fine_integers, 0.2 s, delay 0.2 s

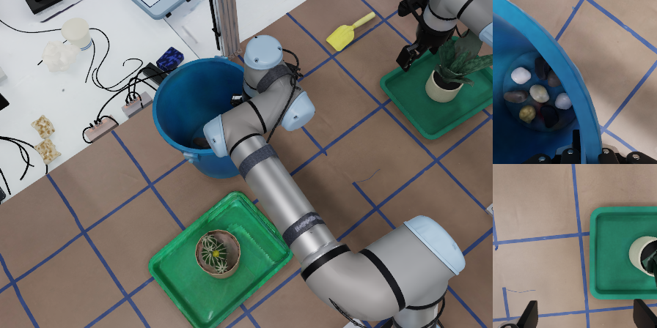R 505 -239 326, 2 -1 -100, -9 -100 1, 88. L 656 174 279, 8 5 -100, -81 -59 -9, 12. Camera 158 520 1454, 32 -20 -93, -61 -79 -4
50534,-23882,32639,31293,-1431,383,8840,65555,17395,27853,-27311,13900,-719,1174

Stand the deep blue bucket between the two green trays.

50537,-23876,32639,31291,-1431,385,8840,62927,14861,27862,-26577,15286,-774,18
